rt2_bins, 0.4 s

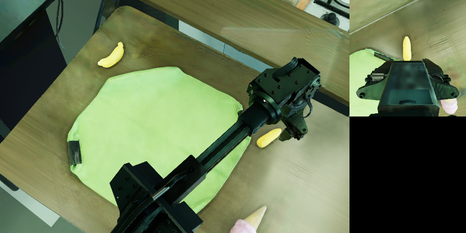R 454 -115 82, 0 1 -100, -39 -92 -1, 46. Camera 105 -140 756, 36 23 -91, 55 -84 0

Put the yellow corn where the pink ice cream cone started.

1 128 128 128 128 128 128 46
